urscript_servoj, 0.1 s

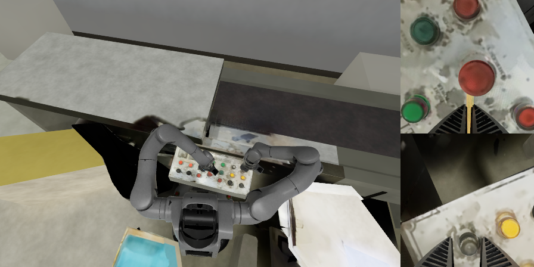R joints 52 -57 -155 -126 -89 48 17, 377 -305 39, 14 -6 -99, -81 56 -15, 36. L joints -35 3 130 -118 -55 53 -14, 374 -20 26, 20 -1 -98, -75 64 -16, 5. Camera -122 -12 1354, 51 3 -86, 5 -100 -1
servoj([0.9016, -0.9981, -2.7087, -2.2023, -1.5509, 0.8325, 0.2900]) # right
rq_move(178) # right
servoj([-0.6095, 0.0475, 2.2611, -2.0513, -0.9553, 0.9186, -0.2452]) # left
rq_move(244) # left

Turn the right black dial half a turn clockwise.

servoj([0.8993, -0.9949, -2.7076, -2.2070, -1.5411, 0.8323, 0.3076]) # right
rq_move(188) # right
servoj([-0.6167, 0.0518, 2.2577, -2.0573, -0.9571, 0.9190, -0.2496]) # left
rq_move(247) # left
